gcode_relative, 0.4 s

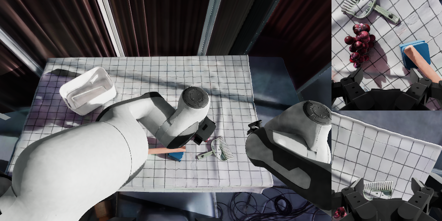R 389 -361 137, 1 2 -100, -95 -32 -2, 85. L 443 -88 121, 2 -1 -100, -78 63 -2, 85. Camera 212 -17 869, 40 1 -91, 1 -100 -1

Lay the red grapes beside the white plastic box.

T1 G91 G1 X2.2 Y-22.7 Z9.1 A-0.1 B-0.3 C0.3 S85.0
T2 G91 G1 X21.4 Y-35.6 Z-9.8 A-0.1 B0.0 C-10.4 S85.0
